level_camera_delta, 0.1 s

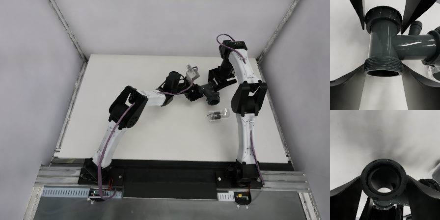R 268 763 588, 0 100 1, 35 1 -94, 68. L 188 776 558, 93 20 30, 33 -19 -92, 57. Camera 846, 0 87 49, 100 0 0

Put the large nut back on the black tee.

R500500499500500500515 L500502500499500500460
